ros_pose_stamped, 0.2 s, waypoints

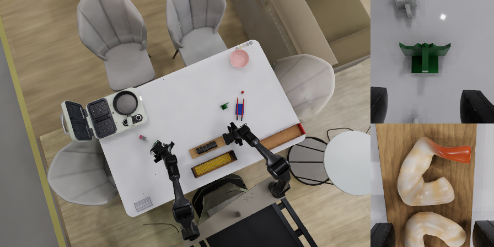R 397 -194 27, 3 8 -100, 100 -2 2, 55. L 508 258 110, 46 17 -87, 35 -94 0, 48. Camera 401 135 1497, 13 -5 -99, -42 -91 -1
right_pose: {position: {x: 0.3970, y: -0.1938, z: 0.0274}, orientation: {x: -0.714, y: -0.699, z: -0.037, w: 0.019}}
right_gripper: {position: 0.0551}
left_pose: {position: {x: 0.5080, y: 0.2583, z: 0.1095}, orientation: {x: -0.952, y: -0.174, z: -0.250, w: 0.044}}
left_gripper: {position: 0.0485}

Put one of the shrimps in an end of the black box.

right_pose: {position: {x: 0.3970, y: -0.1941, z: 0.0274}, orientation: {x: -0.714, y: -0.699, z: -0.037, w: 0.019}}
right_gripper: {position: 0.0460}
left_pose: {position: {x: 0.5077, y: 0.2582, z: 0.1094}, orientation: {x: -0.952, y: -0.174, z: -0.249, w: 0.045}}
left_gripper: {position: 0.0478}
